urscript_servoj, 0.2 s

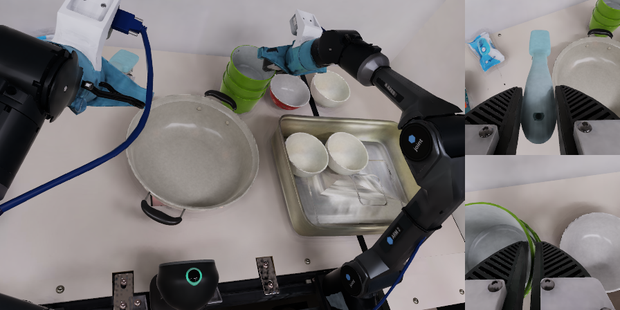R joints 7 107 -82 0 35 14, 494 -219 125, 56 8 -82, -5 -99 -13, 6. L joints -25 60 -69 2 61 -1, 273 175 301, 64 -26 -72, -38 -93 0, 30. Camera -107 193 734, 48 -35 -80, -18 -94 30
servoj([0.1155, 1.8595, -1.4345, -0.0049, 0.6193, 0.2386]) # right
rq_move(238) # right
servoj([-0.4377, 1.0444, -1.2105, 0.0336, 1.0565, -0.0244]) # left
rq_move(172) # left

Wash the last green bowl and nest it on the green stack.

servoj([0.1148, 1.8687, -1.4023, -0.0044, 0.5660, 0.2381]) # right
rq_move(255) # right
rq_move(255) # left
